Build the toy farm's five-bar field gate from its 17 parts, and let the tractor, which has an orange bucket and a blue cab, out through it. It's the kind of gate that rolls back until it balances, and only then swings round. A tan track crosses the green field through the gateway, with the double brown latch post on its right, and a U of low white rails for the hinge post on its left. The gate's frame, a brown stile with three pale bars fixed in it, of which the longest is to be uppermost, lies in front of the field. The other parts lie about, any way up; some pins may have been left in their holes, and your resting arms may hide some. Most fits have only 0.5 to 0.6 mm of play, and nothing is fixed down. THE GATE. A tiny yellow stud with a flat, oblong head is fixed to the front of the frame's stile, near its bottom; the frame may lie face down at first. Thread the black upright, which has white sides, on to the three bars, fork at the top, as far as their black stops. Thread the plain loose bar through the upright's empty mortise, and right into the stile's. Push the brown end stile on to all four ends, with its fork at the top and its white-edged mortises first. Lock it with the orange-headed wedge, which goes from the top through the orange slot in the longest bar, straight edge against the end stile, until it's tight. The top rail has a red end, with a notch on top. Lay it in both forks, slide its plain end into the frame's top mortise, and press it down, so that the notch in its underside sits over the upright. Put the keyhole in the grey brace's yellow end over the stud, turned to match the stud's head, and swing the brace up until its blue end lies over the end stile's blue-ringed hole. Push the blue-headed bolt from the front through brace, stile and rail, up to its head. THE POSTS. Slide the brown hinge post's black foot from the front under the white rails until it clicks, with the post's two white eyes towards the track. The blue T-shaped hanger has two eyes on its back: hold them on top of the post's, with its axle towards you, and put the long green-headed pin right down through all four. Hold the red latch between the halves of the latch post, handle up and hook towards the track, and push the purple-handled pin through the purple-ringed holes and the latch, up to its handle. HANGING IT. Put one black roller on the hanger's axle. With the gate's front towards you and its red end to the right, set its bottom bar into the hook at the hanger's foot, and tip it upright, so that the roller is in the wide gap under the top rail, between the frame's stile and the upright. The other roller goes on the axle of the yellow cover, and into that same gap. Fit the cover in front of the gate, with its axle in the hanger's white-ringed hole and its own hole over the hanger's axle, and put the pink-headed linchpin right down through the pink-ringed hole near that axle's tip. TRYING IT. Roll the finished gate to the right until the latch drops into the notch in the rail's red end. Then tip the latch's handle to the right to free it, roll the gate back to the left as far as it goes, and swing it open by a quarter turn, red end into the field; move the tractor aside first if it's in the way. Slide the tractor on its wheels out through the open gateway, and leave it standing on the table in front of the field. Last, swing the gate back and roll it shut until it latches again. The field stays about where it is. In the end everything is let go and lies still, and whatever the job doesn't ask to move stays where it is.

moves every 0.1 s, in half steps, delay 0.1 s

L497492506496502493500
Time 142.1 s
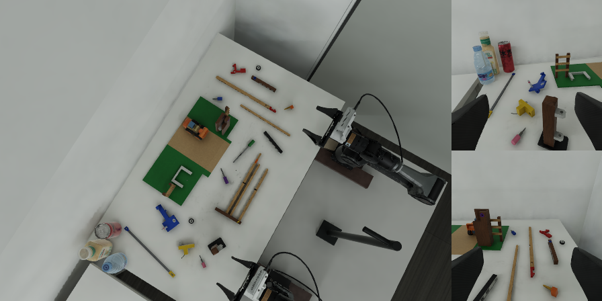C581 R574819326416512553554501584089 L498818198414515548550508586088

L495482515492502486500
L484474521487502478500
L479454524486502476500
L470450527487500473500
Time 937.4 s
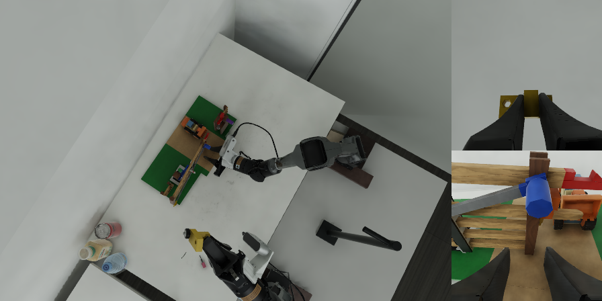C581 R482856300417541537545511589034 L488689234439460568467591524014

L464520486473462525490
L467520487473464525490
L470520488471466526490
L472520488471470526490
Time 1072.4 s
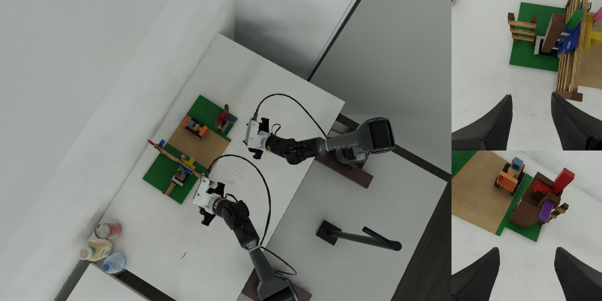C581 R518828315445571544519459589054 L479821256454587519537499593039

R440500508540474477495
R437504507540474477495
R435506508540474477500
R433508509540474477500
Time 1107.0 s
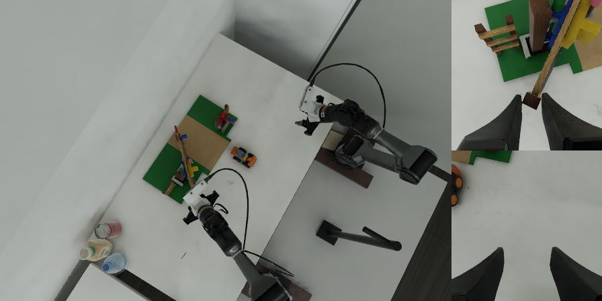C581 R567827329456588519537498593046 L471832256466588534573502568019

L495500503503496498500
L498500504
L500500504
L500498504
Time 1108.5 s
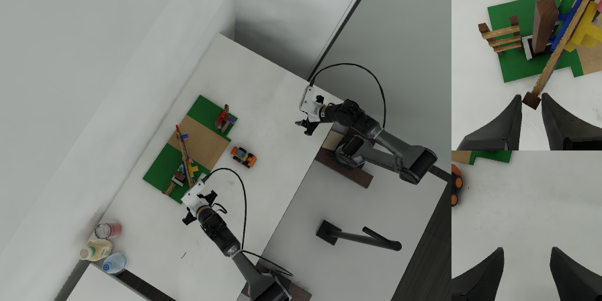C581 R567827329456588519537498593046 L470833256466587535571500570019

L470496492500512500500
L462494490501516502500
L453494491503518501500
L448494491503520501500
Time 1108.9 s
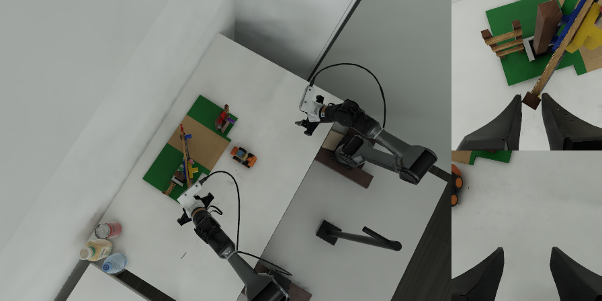C581 R567827329456588519537498593046 L466832255469588537577500564019

L449494495503524501500
L452494498504526502508
L457494502504530502500
L464494505503534501500
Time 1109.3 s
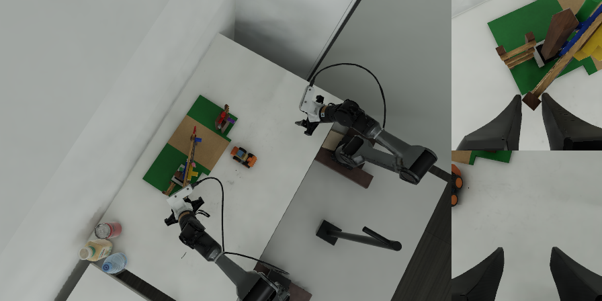C581 R567827329456588519537498593046 L457832254474588541585500553019

L473494509502536499500
L480494509501536497500
L489494509502532496500
L494494510502528496500
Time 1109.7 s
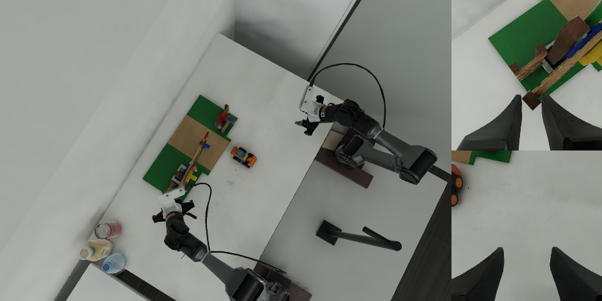C581 R567827329456588519537498593046 L450832255481587545593502536019

L497492511502526496500
L498492513502526496500
L509492520503524494500
L518492527503522494500
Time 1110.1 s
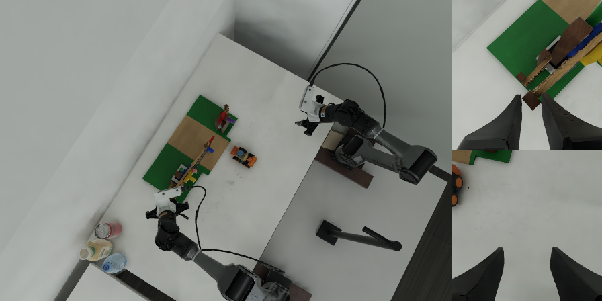C581 R567827329456588519537498593046 L447833257486587547597502524019

L520492523504514495500
L527490526504510495500
L529490529504506495500
L531492533504504495500
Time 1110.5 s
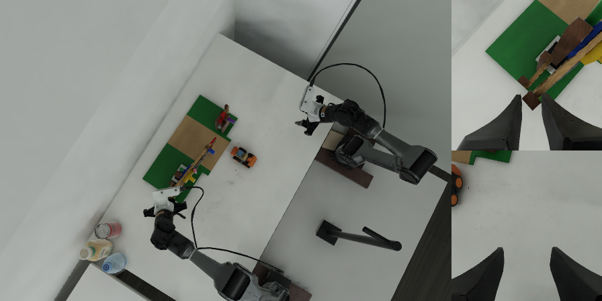C581 R567827329456588519537498593046 L446833258489588546598502520019

L536492537504504495500
L538492540507506496500
L541492546507506496500
L542492547509506495500
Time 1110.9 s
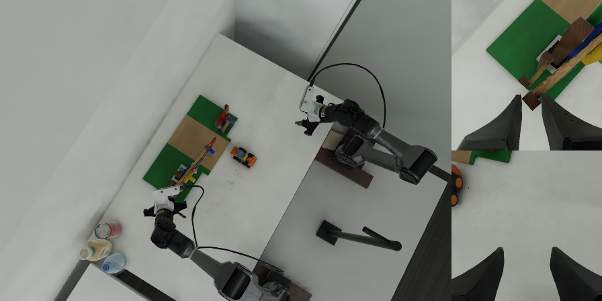C581 R567827329456588519537498593046 L446833258488588545598503521019

L541492546509508495500
L541492546509508495500
L541490546509508495500
L541492546509508495500
L542492545509508495500
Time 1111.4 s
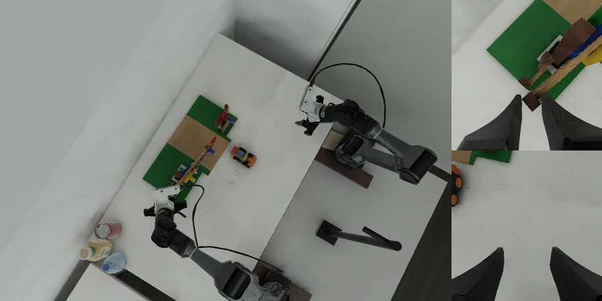C581 R567827329456588519537498593046 L446833258487589545598503522019

L539492542509508495500
L539492542509508495500
L538492540509508495500
L539492539509508495500
L539492539509508495500
L538492540509508495500
L539492539509508495500
L539492539509508495500
L538492538508508493500
L538492538508508493500
L538492538508508493500
L538492538508508493500
L538492538508508493500
L537492536508508493500
L537492536508508493500
L537492536508508493500
L536492534506508494500
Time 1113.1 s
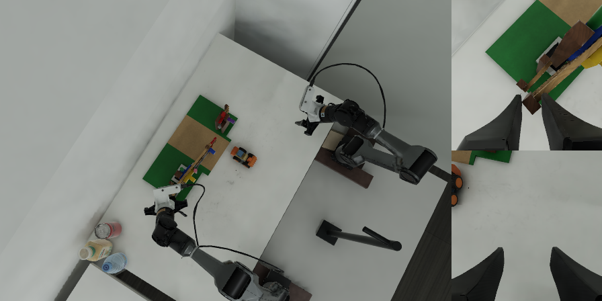C581 R567827329456588519537498593046 L446833259487588545598503521019

L535492533506508494500
L534494531506508494500
L532494530506506494500
L530494527506506494500
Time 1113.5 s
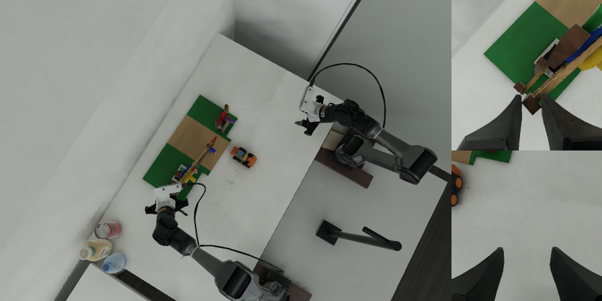C581 R567827329456588519537498593046 L447832260488588546598503521019

L527494521504506495500
L520496514502504496500
L505498497
L494498482
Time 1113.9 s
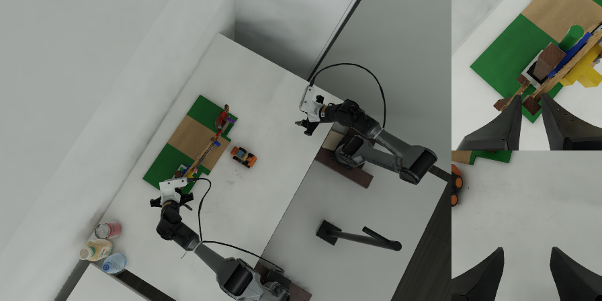C581 R567827329456588519537498593046 L452832266492587549599500517019

L491498480
L491498480
L494498482
L494498485
L495498487
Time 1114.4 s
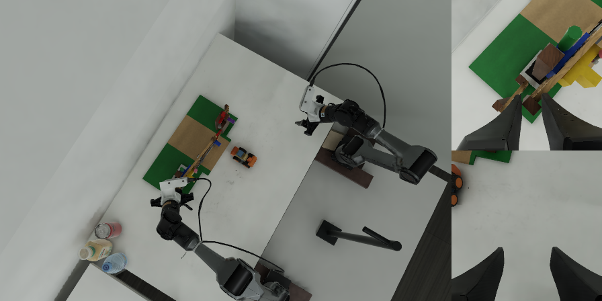C581 R567827329456588519537498593046 L452832266492587549599499517019

L497498490
L497498495
hold
hold
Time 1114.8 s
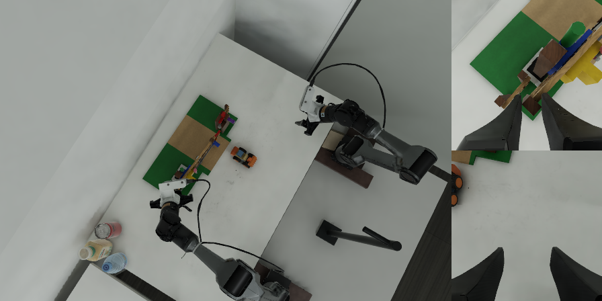C581 R567827329456588519537498593046 L452832264492587548598499517019

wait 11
L503498501
L504498500501502502500
L508498498
L510498497
L508498498
L506498499
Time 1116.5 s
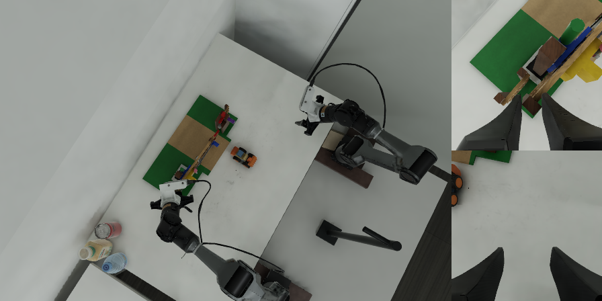C581 R567827329456588519537498593046 L452832264492587548598500518019

L505498501
L504498502
L504498502
L504498502
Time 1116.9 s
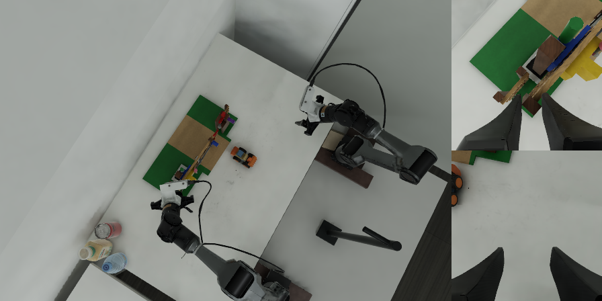C581 R567827329456588519537498593046 L452832263492587548598500517019

hold
hold
hold
hold
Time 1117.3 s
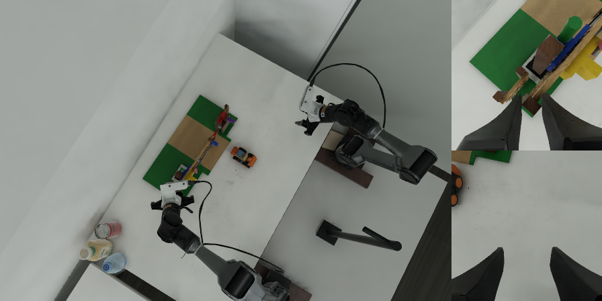C581 R567827329456588519537498593046 L453832263492587548599500517019

L505500504502500499500
L506500506502498496500
L507500508
L510500508
L510500508
L510502508
L508500509
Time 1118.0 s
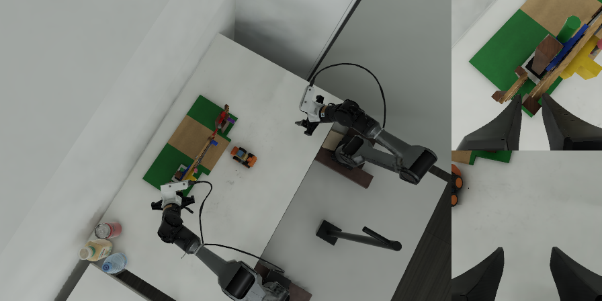C581 R567827329456588519537498593046 L453832263492587548598500517019

L508500509
L508500509
L507500508
L507500508
L508502509
L507502508
L507502508
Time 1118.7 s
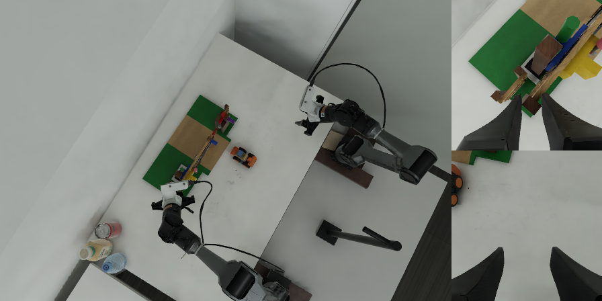C581 R567827329456588519537498593046 L453832263492587548598500518019

L506502506
L506502506
L503502505
L502502503
L502502503
L502502503
hold
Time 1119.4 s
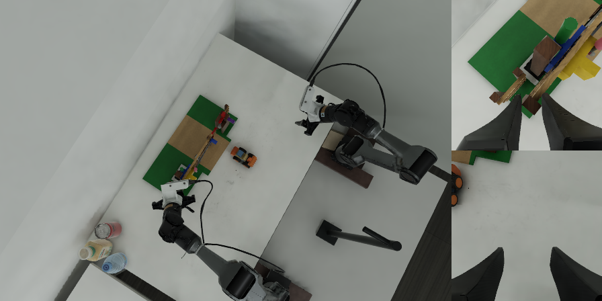C581 R567827329456588519537498593046 L454832264492587549598499518019

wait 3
L502502503
L505502504498500501500
L507502508
L505502509
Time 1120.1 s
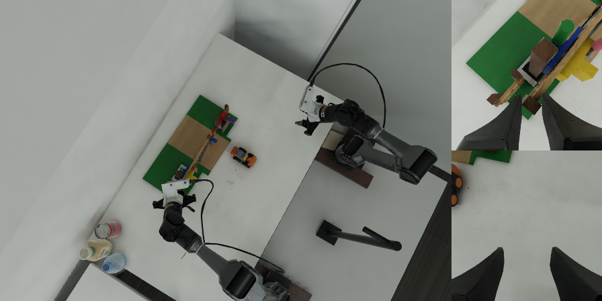C581 R567827329456588519537498593046 L454832265492587549598499518019

L504502507
L504502507498500504500
L503502505
L503502505
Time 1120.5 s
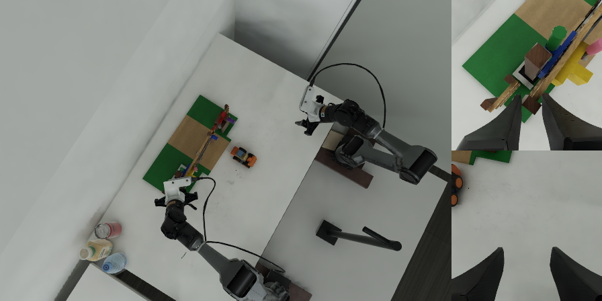C581 R567827329456588519537498593046 L456832266492587549598499518019

L503502505
L501502506
L500502504
L500502504
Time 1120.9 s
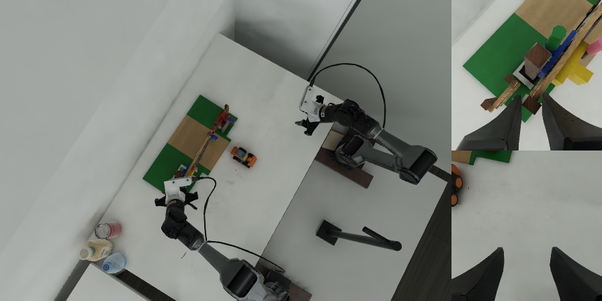C581 R567827329456588519537498593046 L456832266492587548598500518019

L500502504
L503502505
L502502503
L500502504
L502502503
L502502503
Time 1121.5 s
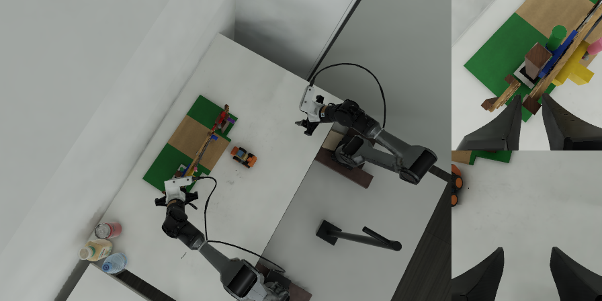C581 R567827329456588519537498593046 L456832266491587548598501518019

L502502503
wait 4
L499502503
L496502505
L499502505
L499502505
L499502505
L499502505
L499502505
L498502504
L498502504
L498502504
L498502504
L498502504
L498502504
L498502504
L498502504
L495502503
L492502502
L492502502
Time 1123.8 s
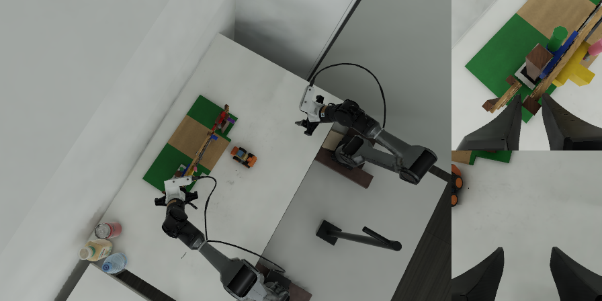C581 R567827329456588519537498593046 L455832267490587548598501518019

L492502502
L494502501
L494502501
L494502501
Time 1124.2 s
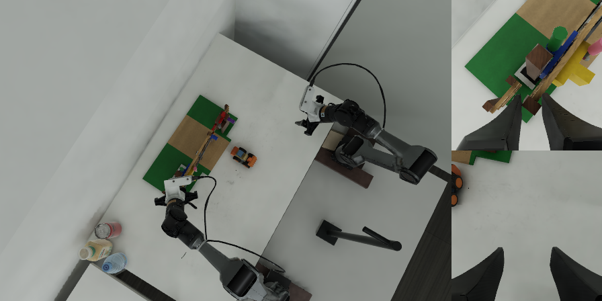C581 R567827329456588519537498593046 L455832267491588547598501518019

L494502501
L494502501
L494502501
L492502502
L494502501
L494502501
L494502501
L494502501
L490502499
L488502495
L489502497
L489502497
L489502497
L489502497
L489502497
L489502497
L489502497
L489502497
L489502497
L489502497
L489502497
L489502497
L489502497
L489502497
L486502492
L483502487
L484502489
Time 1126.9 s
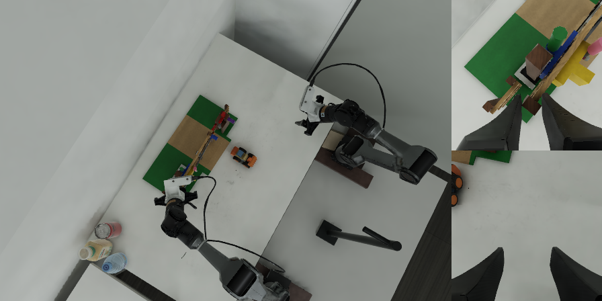C581 R567827329456588519537498593046 L455832267491588548599501517019

L484502489
L486502488
L486502488
L486502488
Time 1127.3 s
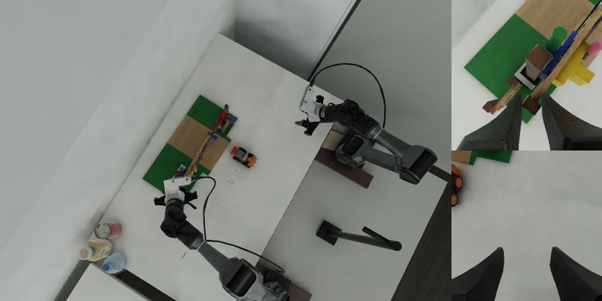C581 R567827329456588519537498593046 L455832267491587548599500517019

L486502488
L487502489
L488500488
L488500488
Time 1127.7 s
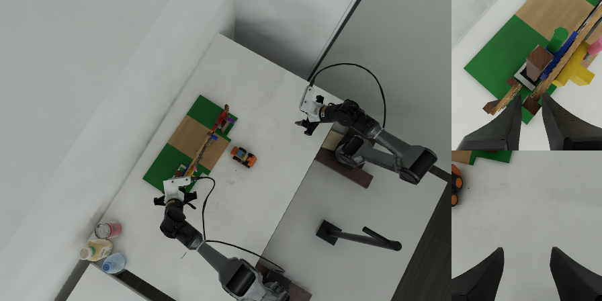C581 R567827329456588519537498593046 L455832267492587549599500516019

L489502490
L493500492
L493500492
L494500494
L494500494
L494500494
L497500495
L497500495
L498500497
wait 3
L499500503
L501500506
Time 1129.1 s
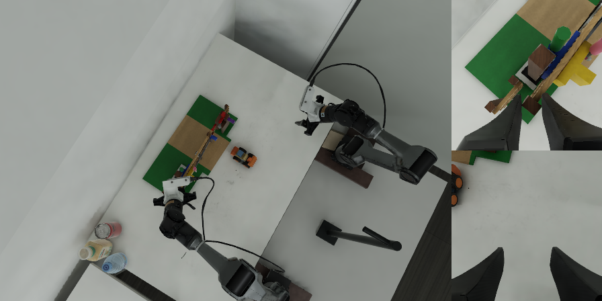C581 R567827329456588519537498593046 L454832267492587549599500517019

L503500510
L504500514
L505500513
L505500513
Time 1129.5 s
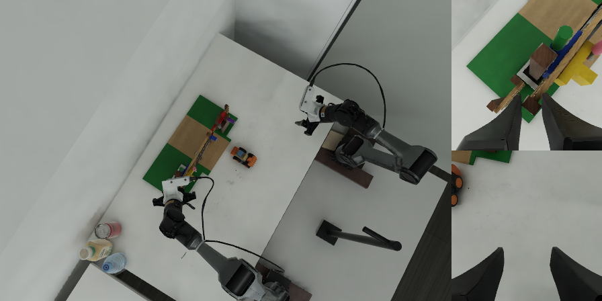C581 R567827329456588519537498593046 L454832266491587548598500518019

L507500512
L507500512
L507500512
L508500514
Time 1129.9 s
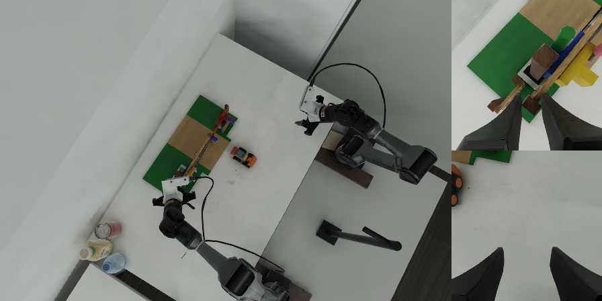C581 R567827329456588519537498593046 L454832266491587548598501518019

L507500512
L505500509
L504500507
L504498507
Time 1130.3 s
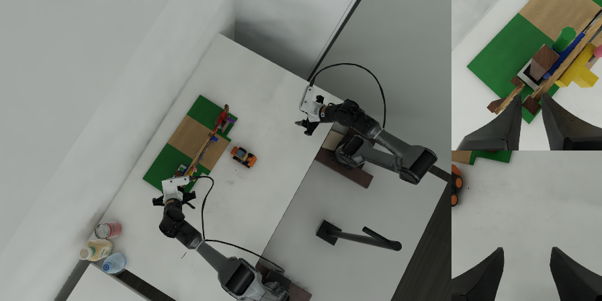C581 R567827329456588519537498593046 L454832267491587548598500518019

L503498505
hold
hold
hold
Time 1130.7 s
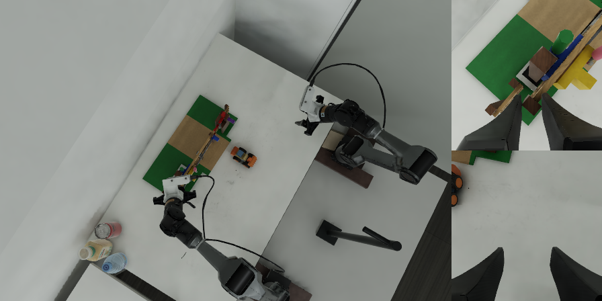C581 R567827329456588519537498593046 L454832268491587548598501518019

hold
L503500505
L506500510
L508500514
L509500516
L508500514
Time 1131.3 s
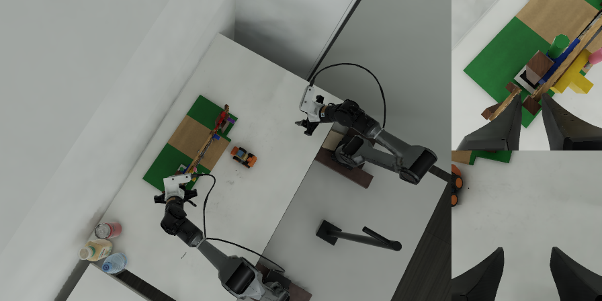C581 R567827329456588519537498593046 L455832269491587548598500517019

L507498512
L507498512
L507500512
L511500514
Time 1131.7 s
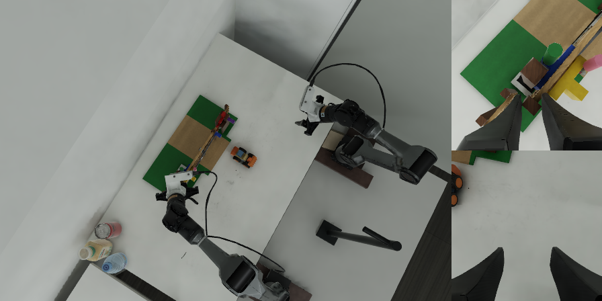C581 R567827329456588519537498593046 L456832271491587548598500518019

L513500518
L512498516
L506498510
hold
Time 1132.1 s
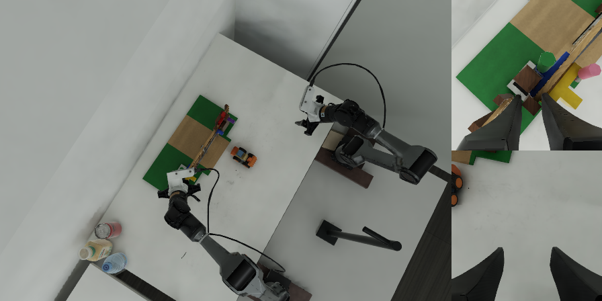C581 R567827329456588519537498593046 L458833273491587548598500518019

hold
hold
hold
L500500500501502502490
hold
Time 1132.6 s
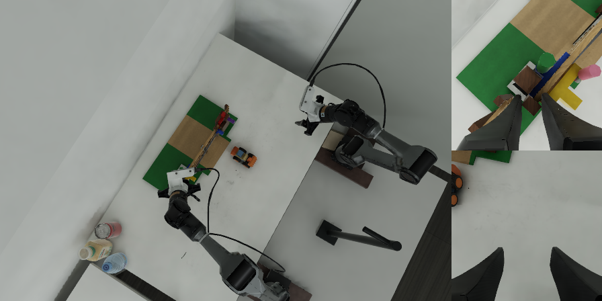C581 R567827329456588519537498593046 L458833274491587548598500518019

hold
hold
L500500500501500502514
L500500500500500500512
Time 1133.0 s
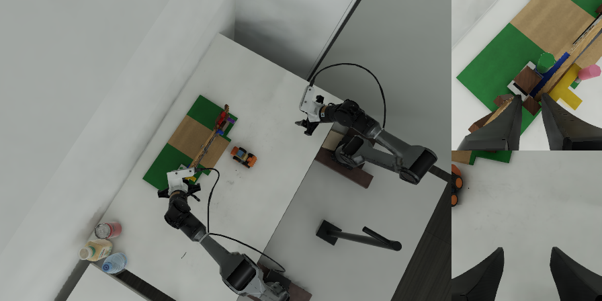C581 R567827329456588519537498593046 L458832274491587548598500518020

L500500500500500500508
L502502496
L502502496
L501502495
L501502495
L501502497
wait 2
L501486495
L501472490
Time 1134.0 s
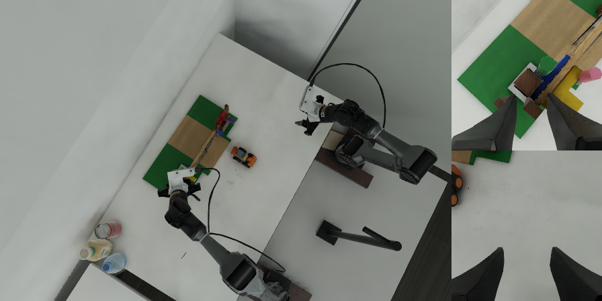C581 R567827329456588519537498593046 L458833274491587548599501517030

L502460487
L499448487
L495446484
L496450481
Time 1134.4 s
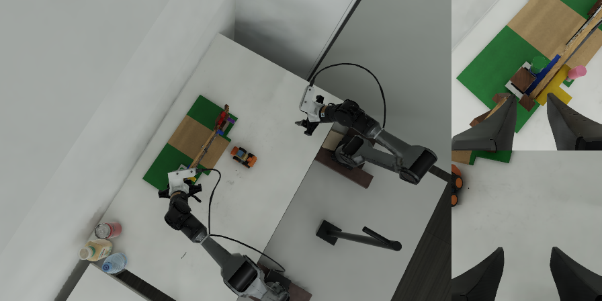C581 R567827329456588519537498593046 L459828273493587548599499517030

L495454480
L495458480
L494470485
L492482491
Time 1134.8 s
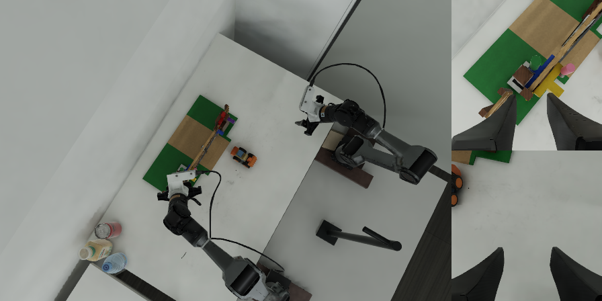C581 R567827329456588519537498593046 L460822271492587549599499517030

L491490493
L491492496
L491492496
L491492496
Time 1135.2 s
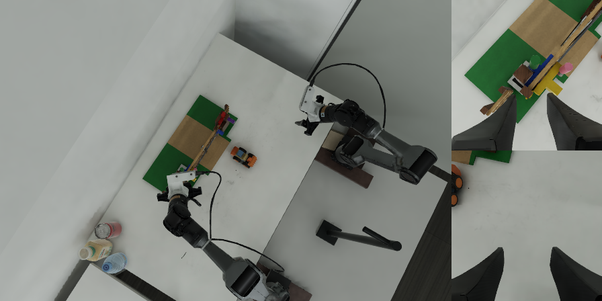C581 R567827329456588519537498593046 L460821270492587549599499517030

L492496495
L495498499
hold
hold
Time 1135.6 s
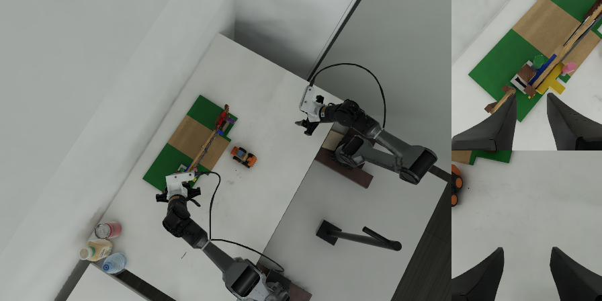C581 R567827329456588519537498593046 L459820270491587548599500517030

hold
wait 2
R490498503501504497500 L502492480499494498500
R482496508500506493500 L503482461499488498500
R467492515502510492460 L506476436498482497500
